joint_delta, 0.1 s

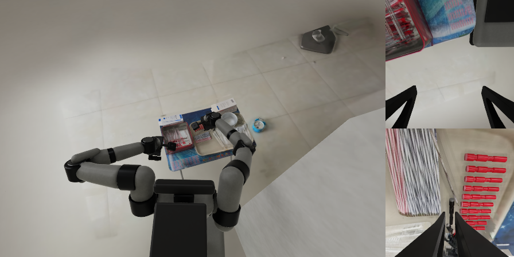R joints -48 19 -56 -62 -32 7 -69, 548 -114 29, 4 2 -100, 92 39 4, 13. L joints -55 73 -75 -141 -8 57 -57, 316 176 147, 5 0 -100, -100 3 -5, 89. Camera -163 -24 1222, 51 0 -86, 2 -100 1

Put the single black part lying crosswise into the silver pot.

R505489507516490496503501
